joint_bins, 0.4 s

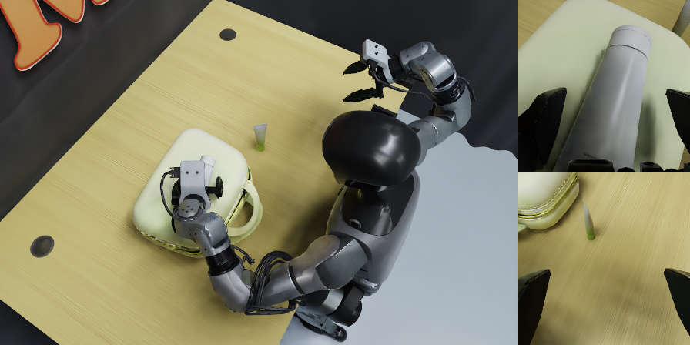R joints 23 -63 -94 -37 60 85 65, 170 -268 265, 72 37 -59, 42 -90 -5, 82. L joints -59 53 -10 -8 -30 65 -53, 351 102 183, 44 -69 -57, -85 -53 0, 77. Camera 31 354 967, 25 -39 -89, -84 -54 0

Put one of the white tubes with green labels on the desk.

128 128 128 128 128 128 128 255 126 119 122 134 131 126 134 177
